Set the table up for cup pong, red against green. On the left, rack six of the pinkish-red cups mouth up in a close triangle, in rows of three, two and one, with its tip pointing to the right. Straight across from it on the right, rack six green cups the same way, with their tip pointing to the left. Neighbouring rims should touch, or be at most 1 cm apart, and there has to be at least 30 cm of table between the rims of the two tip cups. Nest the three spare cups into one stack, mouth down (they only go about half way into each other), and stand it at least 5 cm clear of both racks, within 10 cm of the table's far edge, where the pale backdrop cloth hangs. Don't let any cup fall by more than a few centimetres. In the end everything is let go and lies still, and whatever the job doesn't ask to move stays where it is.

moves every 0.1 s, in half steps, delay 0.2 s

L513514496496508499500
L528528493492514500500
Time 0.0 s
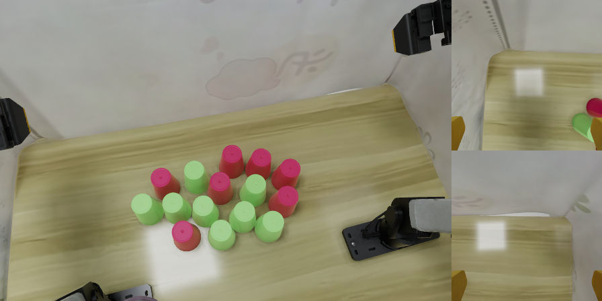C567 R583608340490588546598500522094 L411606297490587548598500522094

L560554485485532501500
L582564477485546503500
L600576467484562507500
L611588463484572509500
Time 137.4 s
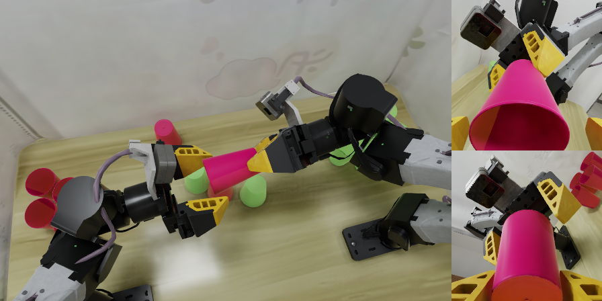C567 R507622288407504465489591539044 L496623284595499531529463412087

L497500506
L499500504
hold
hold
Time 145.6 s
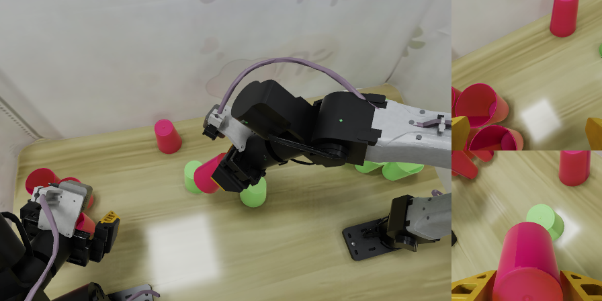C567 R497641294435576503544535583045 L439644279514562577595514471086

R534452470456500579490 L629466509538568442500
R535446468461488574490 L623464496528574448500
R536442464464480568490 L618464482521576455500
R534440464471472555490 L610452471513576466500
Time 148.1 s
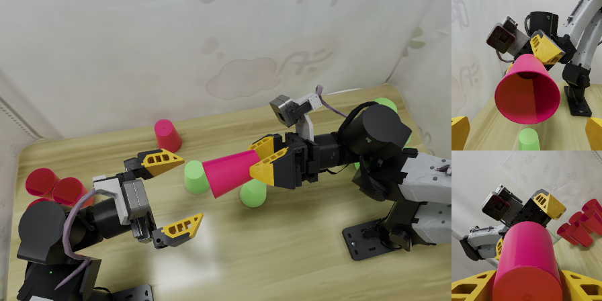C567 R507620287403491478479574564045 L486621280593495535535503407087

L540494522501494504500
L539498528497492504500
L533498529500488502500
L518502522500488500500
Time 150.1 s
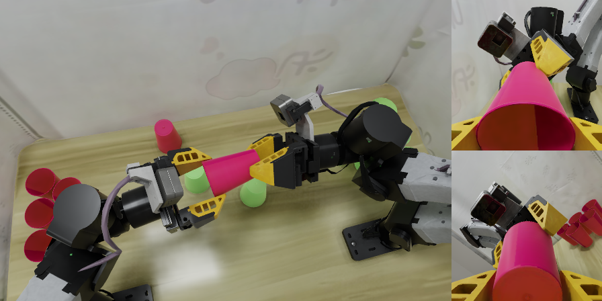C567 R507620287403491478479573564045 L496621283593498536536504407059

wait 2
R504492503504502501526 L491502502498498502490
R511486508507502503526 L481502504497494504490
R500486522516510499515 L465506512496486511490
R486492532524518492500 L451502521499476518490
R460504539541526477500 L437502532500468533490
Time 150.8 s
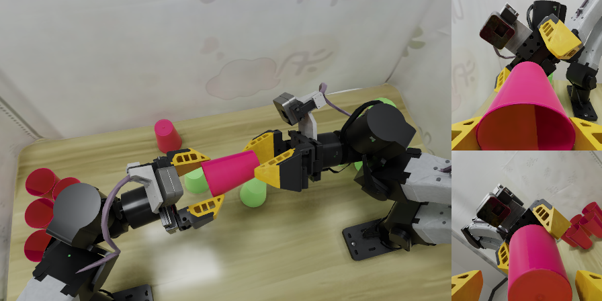C567 R508619287403490479478572566069 L495622283593500537537502407059

R442502546559532471500 L427502541501462545490
R435502540575528460500 L415502547503462560490
R435504542585524451500 L410504545502464572490
R443504542588514446500 L403506540498474581490
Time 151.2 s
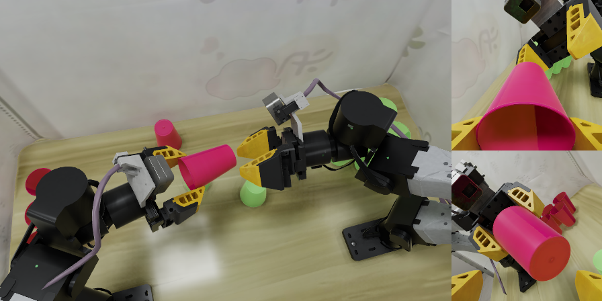C567 R503626291402514487500567574069 L485626288582525551553499415059

R449504543589506442500 L397516537493482588490
R453512540582498445500 L389522527484494591490
R454524538575492448500 L386522519478504591490
R457568534556492456500 L383520506471516586490
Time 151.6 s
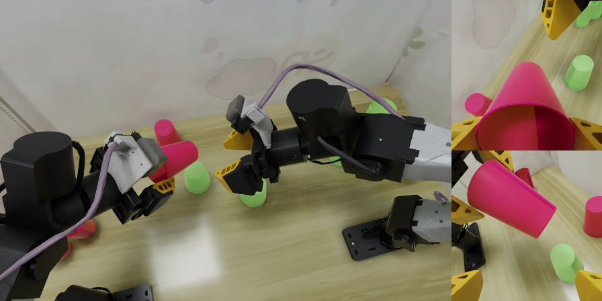C567 R496631294413550500519533592069 L470628291557562555561513422059

R456606528538492465500 L383520495463524583490
R461606521521496478500 L381524483455532573490
R469592514513498486500 L383524475451536564490
R485564503506500491500 L401544464452536550490
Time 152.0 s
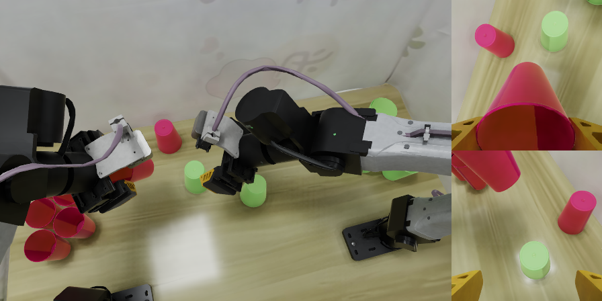C567 R489643298426567510518505598069 L452632290525592531548516414059

R494544497504500491500 L421560458454534536490
R499526494502500492500 L448550474471524521490
R497518493501500494500 L468538488486516511490
R497518493 L484528487491508504490
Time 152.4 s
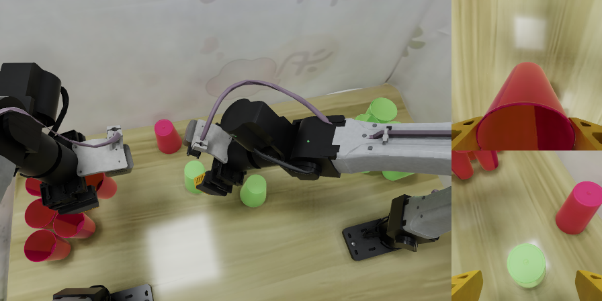C567 R486651300428568512518501598069 L438637286503600506530504405059

R497518493 L492524486491504502490
R497518493 L495522483490500500490
R499516496 L497520483490498498490
R500508500 L497520483490498498490
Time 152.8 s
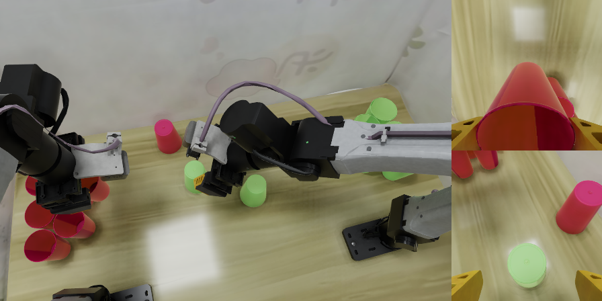C567 R486651300428569512518501598069 L436639286499600504524504403059

L499520484490498498490
L498516487492498498490
L499510494
L501506496
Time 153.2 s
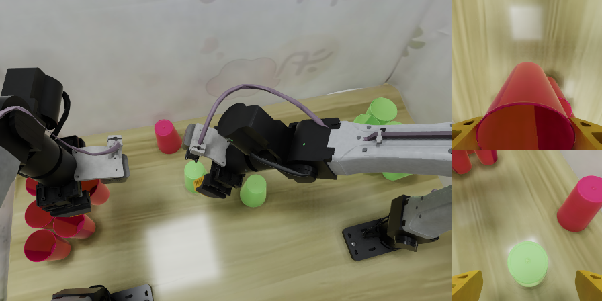C567 R486653299430570513518500598069 L435641285499600501524502403059

L500504498
hold
hold
hold
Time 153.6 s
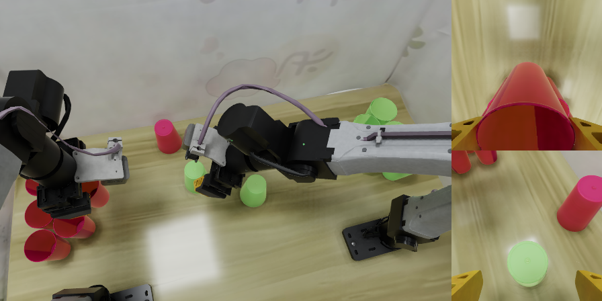C567 R486653299430570513518500598069 L435642285499600500525500403059

hold
R496508499 L502510500500500498490
R492518500 L502520500
R484538501 L498546502503500496490
R479556502 L496566501
R484564501 L495580495
R487560502 L495582493
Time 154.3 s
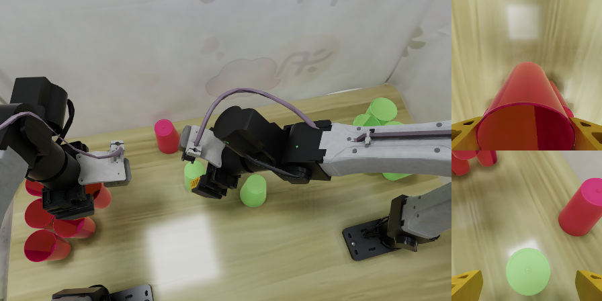C567 R483656300428569513518500598069 L434648285499600500525500403059

R494536501 L497566493
R498518502 L497548493
R500506500 L500524498
L502510500
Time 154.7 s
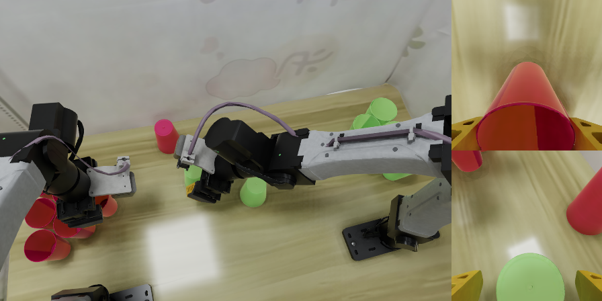C567 R481665300430570512517500599069 L433662284500600499525500403059

L504502503
L503500505
L503498505
L503498505
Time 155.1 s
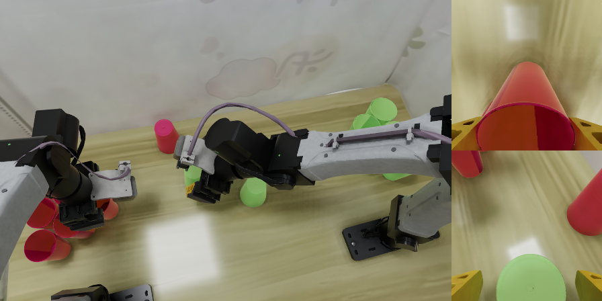C567 R481665300430570512517500599069 L432664283500600499525499403059

L503498505
L503498505
hold
hold
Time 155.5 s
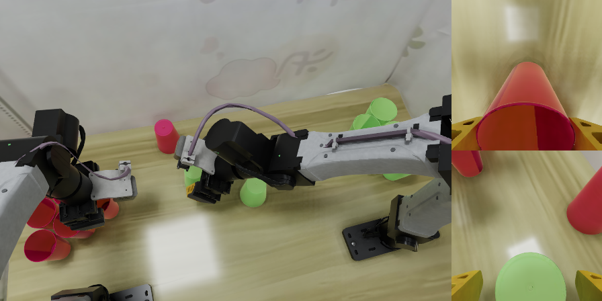C567 R481665300430570512518500598069 L433664283500600500525500403059

hold
hold
R500500500502500500465 L498478512504500501520
R500498500502500500465 L498458522510500502520
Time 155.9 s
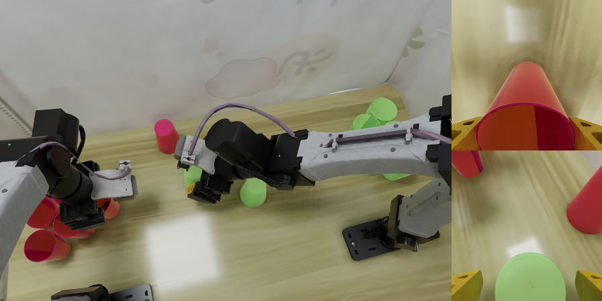C567 R481665300430570513518500598069 L433664283501600500525500403059

R489462504503500505484 L498430522512494500513
R476424510502502511490 L499410514513490498500
R466392520502512509491 L499418485514474492500
R455362532502522509491 L497434463517460487500
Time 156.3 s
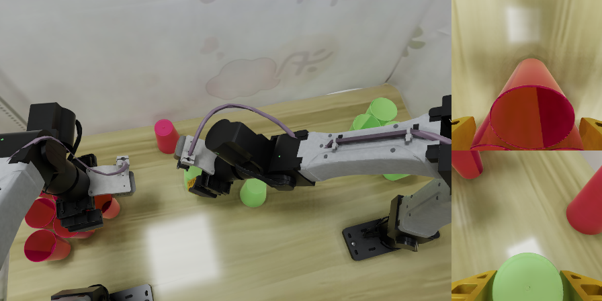C567 R481665300430571513518500598045 L433659284501600501525501403077

R438328557504540513490 L490456457522440480500
R431312580503554515490 L487472461527426477500
R428324606505562517490 L480484466524416472500
R435356622503566515490 L474482475522412470500
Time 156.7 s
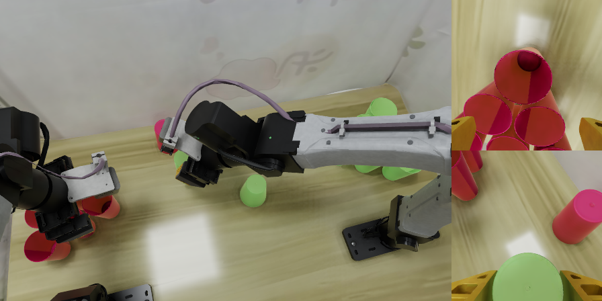C567 R476649304435574520529500596044 L431649279505599513546509412077

R448416610504558513490 L460460496527410469500
R458454600504550513490 L449440510530410471500
R487512569503534505490 L450444515526418470500
R503550545500522498490 L452446515522426472500
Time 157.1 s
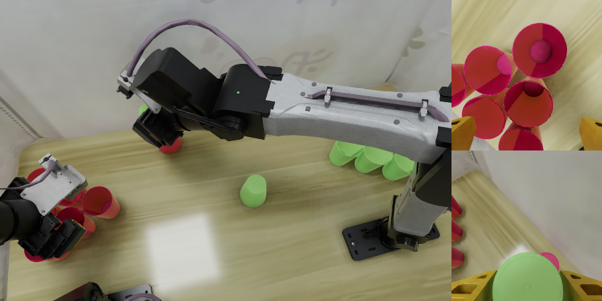C567 R463631318439570538554501584044 L424646274508595529583510444077

R510540531500514498490 L465464512514446478500
R514532523499510496490 L476474510509464483500
R510512522500508498490 L488480510506480489500
R508500522502506500490 L492480509507490495500
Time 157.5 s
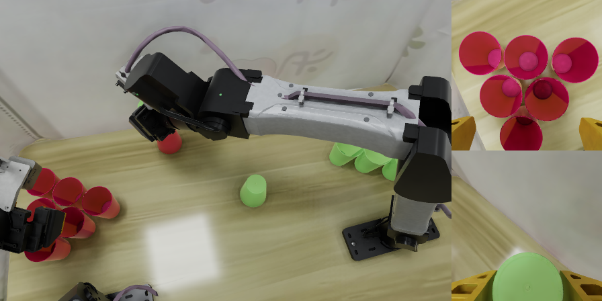C567 R462637322444570543562501579044 L416641275507592539598502479077

R508498522 L496480509506494499500
R508498522 L497482507504496501500
R508498520 L497482507
R508498520 L497482507
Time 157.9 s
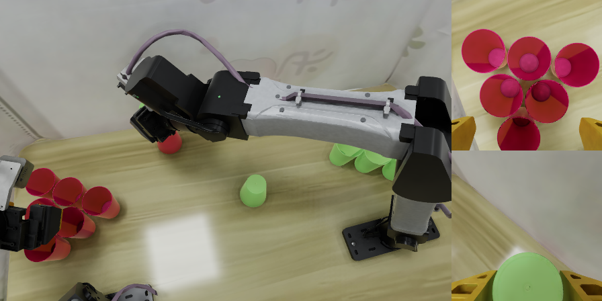C567 R462638322444571544562501578044 L415641275508591541599499484077

R507498518 L497486506
R504498511 L499492504
R501498504
hold
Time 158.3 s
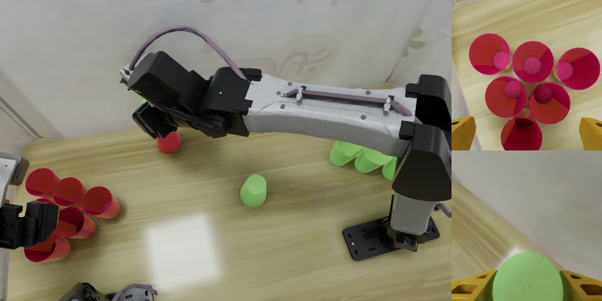C567 R463638325445570545564500577044 L415639276506590542599500485077

hold
hold
R500502500
R500508500
R502518500500500502490
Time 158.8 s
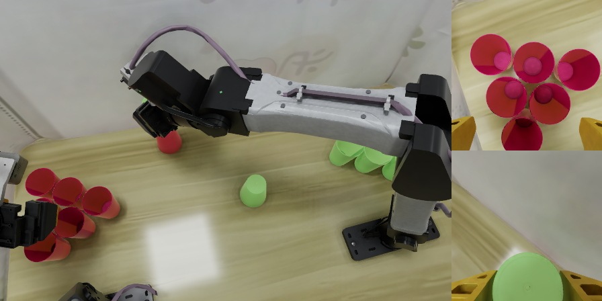C567 R463638325445570546564500577044 L414638276506590542599500486077

R504528499
R506526499
R506516499
R504506499
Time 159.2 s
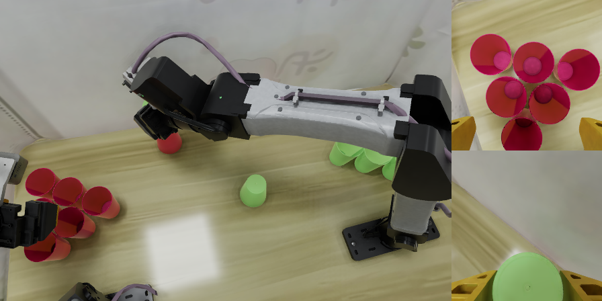C567 R463641325445570546564500577044 L414638276506590542599500486077

hold
R502496498
R500494498
R500494498
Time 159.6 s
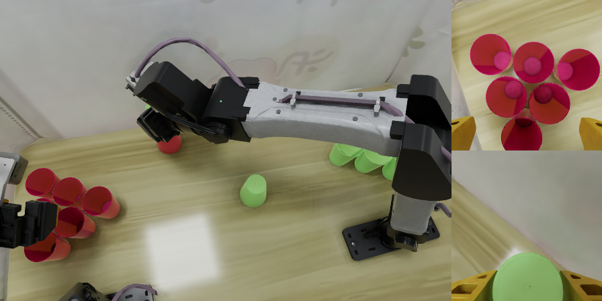C567 R463643325445570546564500577044 L414638276506590542599500486077

R500494498
R500494498
R500494498
R500494498
R500494498
R500494498
R500494498
R500492500
R500492500
R500492500
R500492500
R500492500
R500494500
R500492500
R500494500
R500494500
R500496500
hold
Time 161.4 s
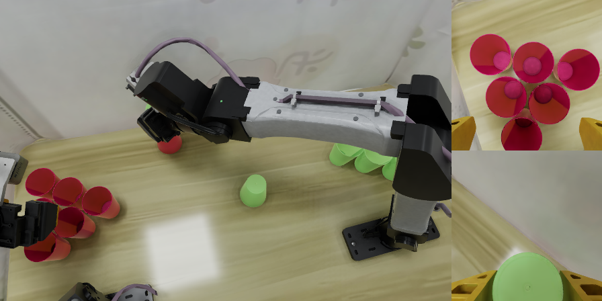C567 R464643325445570545564501577044 L414638276506590542599500486077

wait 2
R498502500
R498506502
R498512502
R498520502
R500528500499500496490
R502530500499500494490
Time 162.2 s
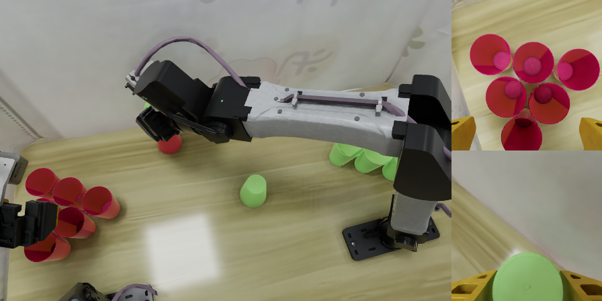C567 R463642325444569546564501577044 L414638276506590542599500486077

R502532500499500494490
R502538500499500494490
R502542500499500494490
R502544500499500494490
